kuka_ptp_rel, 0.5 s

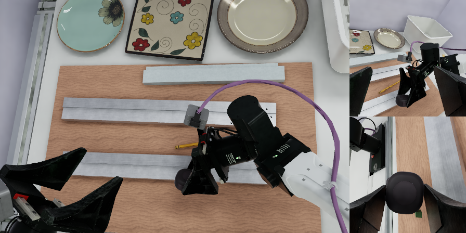R joints 40 112 63 13 -58 14, 233 89 102, -23 93 -30, 73 -4 -68, 55. L joints -8 22 37 -10 20 -24, 216 204 336, 88 -47 9, -47 -80 38, 94. Camera 148 -3 841, 28 16 -95, 5 -99 -15

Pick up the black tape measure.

R: PTP_REL {A1 -10.62, A2 -0.60, A3 -10.27, A4 21.21, A5 3.59, A6 41.35}
R: GRIP(37.4)
L: PTP_REL {A1 -2.92, A2 1.40, A3 -2.10, A4 3.53, A5 -1.30, A6 0.16}
